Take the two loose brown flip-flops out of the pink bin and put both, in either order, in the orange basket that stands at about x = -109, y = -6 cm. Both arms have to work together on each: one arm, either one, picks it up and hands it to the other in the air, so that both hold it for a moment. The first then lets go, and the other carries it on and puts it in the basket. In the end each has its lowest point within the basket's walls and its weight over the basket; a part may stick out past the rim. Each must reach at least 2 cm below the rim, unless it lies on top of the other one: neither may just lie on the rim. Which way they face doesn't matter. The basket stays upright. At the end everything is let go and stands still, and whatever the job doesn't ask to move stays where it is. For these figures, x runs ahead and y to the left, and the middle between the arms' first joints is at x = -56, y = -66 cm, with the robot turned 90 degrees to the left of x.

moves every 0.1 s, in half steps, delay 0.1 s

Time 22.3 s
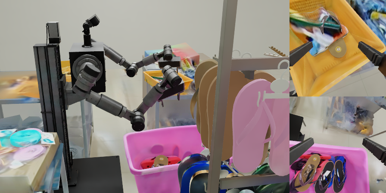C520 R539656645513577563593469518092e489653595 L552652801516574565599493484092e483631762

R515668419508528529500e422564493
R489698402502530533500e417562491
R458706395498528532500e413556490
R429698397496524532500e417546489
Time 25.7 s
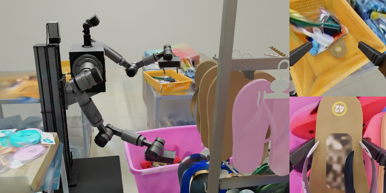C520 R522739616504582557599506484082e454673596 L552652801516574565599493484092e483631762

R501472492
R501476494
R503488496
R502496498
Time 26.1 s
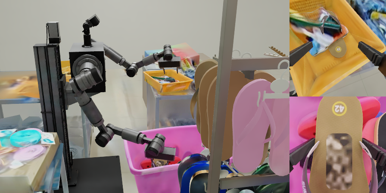C520 R522734615504582557599506484082e455673597 L552652801516574565599493484092e483631762

hold
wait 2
R508482501502498498490e506498497
R524438501505496493490e523494491
R540384499506492487490e542490486
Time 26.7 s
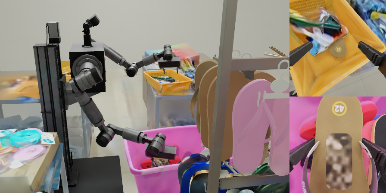C520 R524730615505581558599505485082e457673596 L552652801516574565599493484092e483631762

R540346499506488483490e559482480
R527332498504484482490e566478477
R505338497500480482490e566474475
R487362494498480484490e558474476
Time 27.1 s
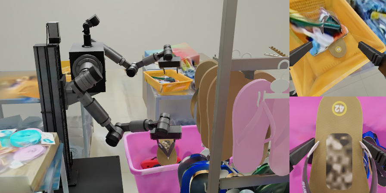C520 R530697615508578562600493496082e468669592 L552652801516574565599493484092e483631762

R479398491496484487490e545478480
R485442492497490492490e528486488
R494480497e510494497
hold
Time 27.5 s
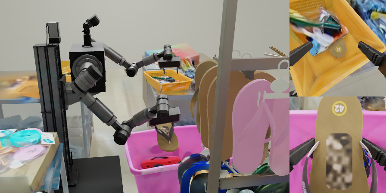C520 R527679614508578562599485506082e476665588 L552652801516574565599493484092e483631762

hold
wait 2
L505500495500504500500e500500498
L513498478498512502500e501500496
L522496457497524506500e503496494
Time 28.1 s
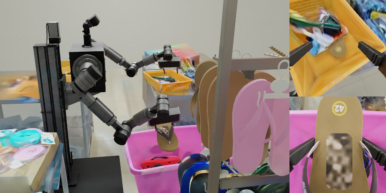C520 R527679614508578561599485506082e477665588 L553652800517574565598493483092e483631762

L533492436497538508500e503494492
L540490413497550510500e504494488
L541488393496558512500e504490484
L539484374498568514500e504488482
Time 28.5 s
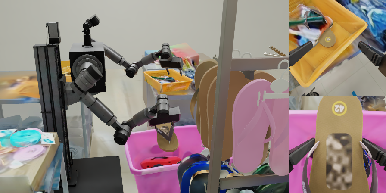C520 R527679614508578561599485506082e477665588 L560651784531578555588499452092e483630760

L534482355502576514500e505488480
L522482341506582513500e505488480
L507482329508588513500e505488478
L492482323511590512500e505486476
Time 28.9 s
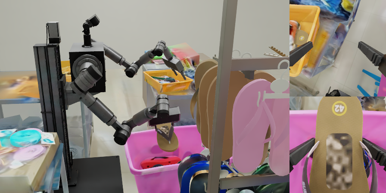C520 R527679614508578561599485506082e477665588 L566647752549581533544509411092e484628756

L474484321515592510500e503486476
L456488322517594508500e503486476
L438490332517592506500e503488478
L425494342518588504500e501488478
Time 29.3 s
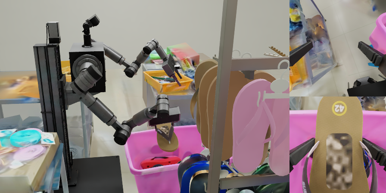C520 R527679614508578561599485506082e477665588 L559644713556583504474522406092e485625751

L414500359518584502500e501488480
L410502379518578502500e500490482
L411506399518570500500e500490482
L418506418514560500500e500492486
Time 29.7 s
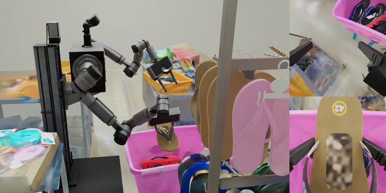C520 R527679614508578561599485506082e477665588 L541644684549585482424532443092e485623747

L431506440510546499500e499494490
L449506461508534499500e499496492
L470504480506520501500e501498494
L489502492502506500500e500498498
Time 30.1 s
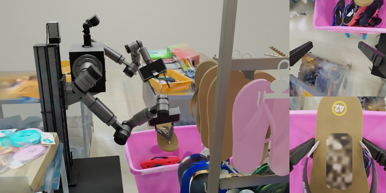C520 R527679614508578561599485506082e477665588 L528645672543587474411536472092e485622745

hold
hold
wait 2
R510490528498496498490e508492517
R529468595497488492490e521474555
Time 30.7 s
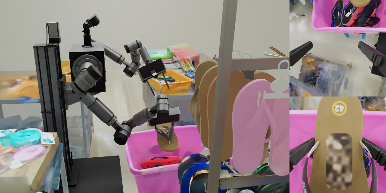C520 R527678614508579561599485506082e477664590 L527645672542587474410536474092e485622745

R540440665496480483490e527454595
R535416699493474475490e525440610
R519414682492476473490e517438599
R506438620495484481490e507456566
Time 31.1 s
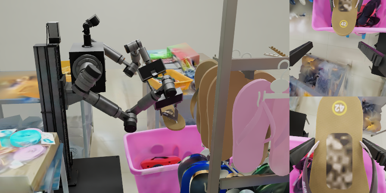C520 R534665648511580559593472522083e482656606 L527645672542587474410536474092e485622745

R500474546499494494490e502482527
R501496508
hold
hold
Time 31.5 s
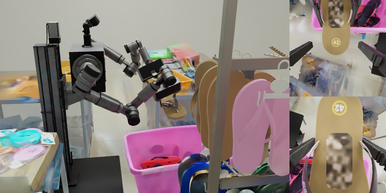C520 R535659659512580558590467527083e483651614 L527645672542587474410536474092e485622744

hold
L509514491502498502500e499500494
L525548477505496509500e495500479
L534570470506494513500e492502471
L527558479505496509500e493500477
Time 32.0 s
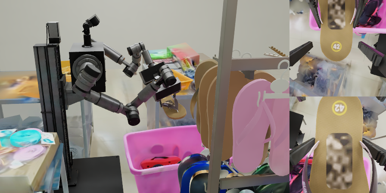C520 R535659659512580558590467527083e483651614 L531652669539589477409533473092e485621743

L511526493e497500492
L502504498
hold
hold
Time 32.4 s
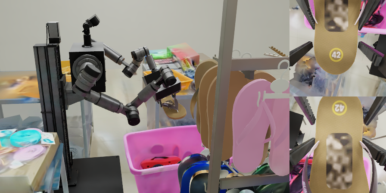C520 R535659659512580558590467527083e483651614 L533657667537590479409531472092e484622740

hold
L500500500500500500460
L500500500500500500460
L500500500500500500460
L500500500500500500460
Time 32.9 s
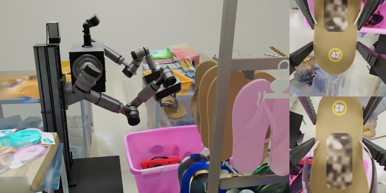C520 R535659659512580559591467526083e483651614 L533657667537590479409531472080e484622740

L500500500500500500460
L500500500500500500460
hold
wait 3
R500500500500500500514
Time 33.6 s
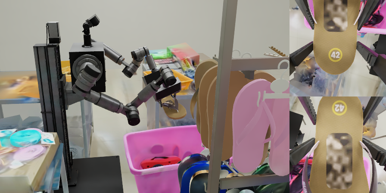C520 R535659659512580559591467526083e483651614 L533657667537590479409531472080e484622740

R500500500500500500510
R500500500500500500507
hold
hold
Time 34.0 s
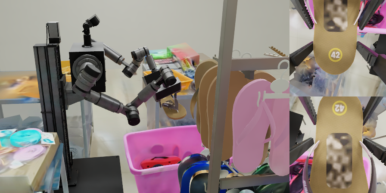C520 R535659659512580559590467526093e483650614 L533657667537591479409531472080e484622740

hold
R499490494
R498480486
R498478482
R498482486
R500482486
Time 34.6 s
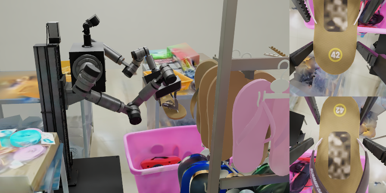C520 R534656656512580559590467527092e485649613 L533657667537591479409531472080e484622740

R500480482
R498480482
R498480482
R501480480
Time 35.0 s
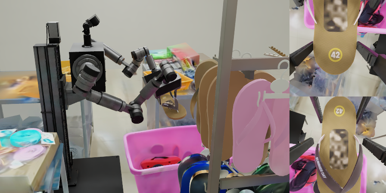C520 R534651653512580559590467527092e488647612 L533657667537591479409531472080e484622740

R501480480
R498480482
R499490490
hold
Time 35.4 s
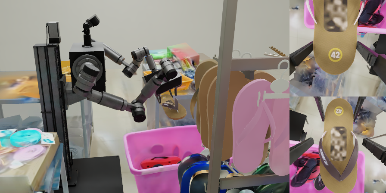C520 R534648649512580559590467527092e491644610 L533657667537591479409531472080e484622740

hold
hold
L503500505500496500490e500498498
L514498514498490500490e500500500
L529494526498480500490e501500504
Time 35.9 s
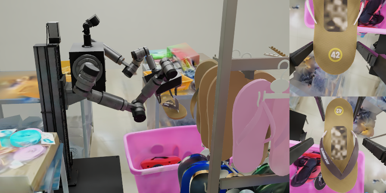C520 R534647649512580559590467527092e491644610 L534657668537590479410531470080e484622740

L541494542496468499490e501500506
L551492557494458499490e501506510
L557490570492452497490e500506512
L561490585490444497490e502508516
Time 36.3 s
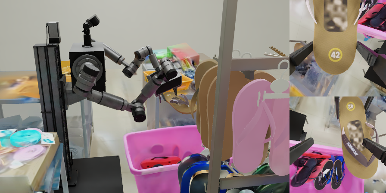C520 R534647649512580559590467527092e491644610 L543656677543589486421529446080e484622741

L561490599488436496490e502506516
L559490611489432494490e502508518
L556492625489428494490e502508518
L550494634489422492490e502508518
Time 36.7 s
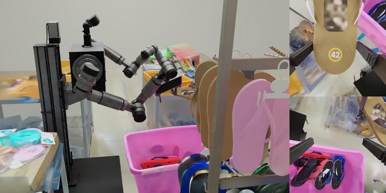C520 R534647649512580559590467527092e491644610 L556653700549587501459524412080e484624745

L539494643487420490490e499508520
L526494647487418490490e499510522
L516498652489416488490e499506520
L504498650492418487490e499508520
